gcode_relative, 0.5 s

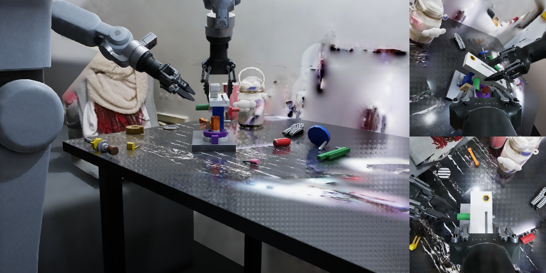R 564 -26 127, 16 20 -97, 79 -61 1, 54. L 520 41 136, 40 -76 -51, -43 -65 63, 33. Camera -278 -1018 304, 61 76 -22, 78 -62 0

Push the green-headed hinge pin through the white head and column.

T1 G91 G1 X0.0 Y0.0 Z0.0 A0.0 B0.0 C0.0 S13.5
T2 G91 G1 X-11.0 Y-15.6 Z10.9 A-14.7 B7.1 C8.4 S34.4
